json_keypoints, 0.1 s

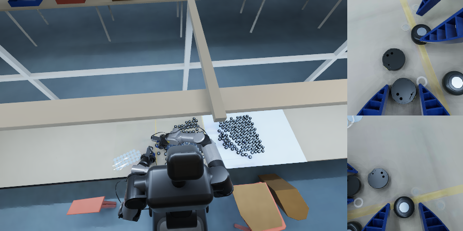R 394 149 32, 12 55 -83, 98 -21 0, 36. L 321 205 13, 65 -19 -73, -27 -96 0, 36. Camera -95 21 1420, 49 -3 -87, -8 -100 -1
{"right": {"points": [380.0, 83.5, 131.5, 367.1, 154.8, 31.9, 421.6, 143.1, 32.0]}, "left": {"points": [242.1, 227.7, 100.8, 313.1, 178.5, 12.9, 328.1, 232.4, 12.7]}}

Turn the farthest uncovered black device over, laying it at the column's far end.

{"right": {"points": [380.1, 85.7, 122.8, 367.0, 157.0, 23.1, 422.3, 144.9, 23.3]}, "left": {"points": [243.0, 228.3, 102.9, 313.7, 177.8, 15.0, 329.4, 234.4, 14.8]}}
